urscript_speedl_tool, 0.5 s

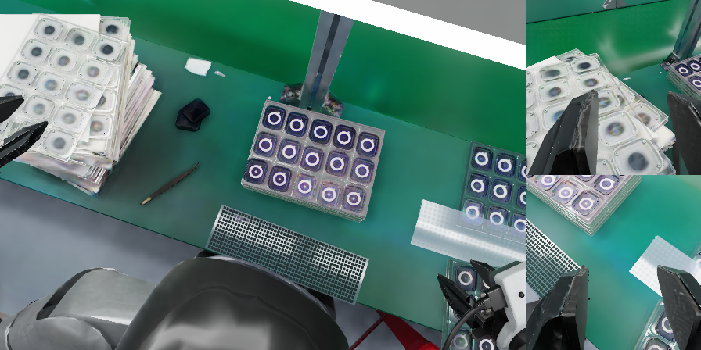R 261 543 -13, -30 71 64, 92 5 38, 44. L -293 468 181, 66 29 69, 73 -3 -68, 43. Camera 720, 0 98 22, 100 0 0

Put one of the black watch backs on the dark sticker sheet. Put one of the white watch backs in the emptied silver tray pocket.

speedl(in_tool([0.015, -0.007, 0.052, 0.12, -0.08, -0.13]), a=5) # right
rq_move(123) # right
speedl(in_tool([-0.014, -0.001, -0.006, 0.12, -0.03, -0.03]), a=5) # left
rq_move(127) # left
